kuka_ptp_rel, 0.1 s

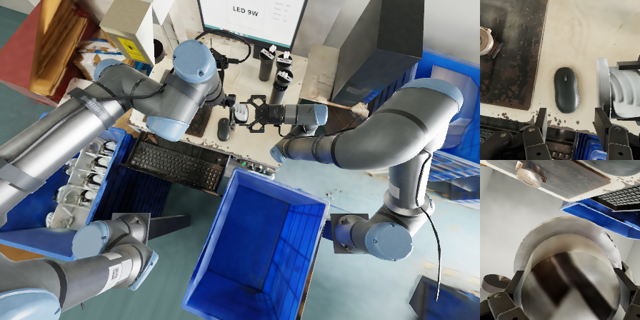R joints -48 -133 -113 53 131 147, 465 2 175, 10 98 -18, -92 2 -38, 80. L joints -122 -96 -97 -62 98 -25, 451 82 274, 28 -2 -96, -12 -99 -1, 48. Camera 102 0 868, 24 0 -97, 0 -100 0

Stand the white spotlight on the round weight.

R: PTP_REL {A1 -0.07, A2 -0.43, A3 0.23, A4 1.17, A5 -0.11, A6 0.65}
R: GRIP(39.5)
L: PTP_REL {A1 -0.27, A2 -0.26, A3 0.59, A4 -0.25, A5 -0.29, A6 -0.04}
L: GRIP(48.2)
